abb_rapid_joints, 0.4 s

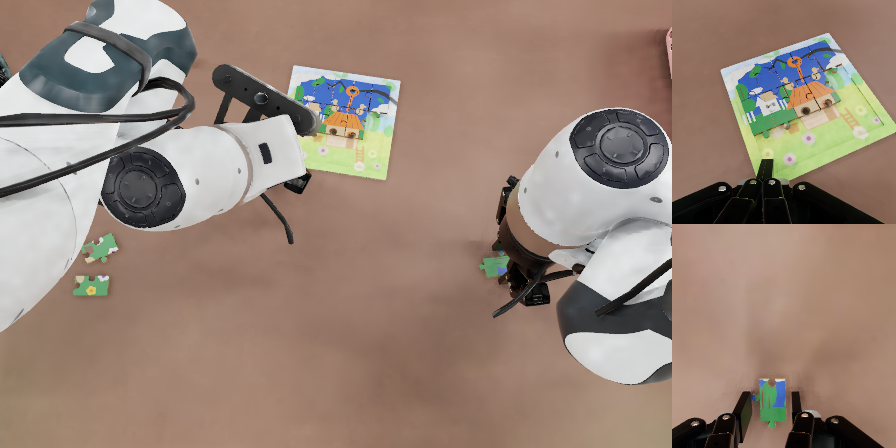R joints 49 7 -1 -160 -5 169 136, 248 -234 22, 4 1 -100, -99 -14 -4, 38. L joints -100 46 52 -129 52 199 -90, 386 46 20, 49 -26 -83, -52 -86 -3, 0. Camera -4 -24 866, 33 0 -94, 3 -100 1
T_ROB_R: MoveAbsJ [48.9,7.5,-0.9,-159.9,-5.2,169.4,136.2], vmax, fine, tool0;
T_ROB_R: g_MoveTo 38.0;
T_ROB_L: MoveAbsJ [-99.7,46.3,51.7,-129.0,51.5,198.6,-89.7], vmax, fine, tool0;
T_ROB_L: g_MoveTo 0.0;

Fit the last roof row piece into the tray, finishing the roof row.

T_ROB_R: MoveAbsJ [48.8,9.1,-0.8,-159.0,-5.0,169.9,136.0], vmax, fine, tool0;
T_ROB_R: g_MoveTo 38.5;
T_ROB_L: g_MoveTo 0.1;
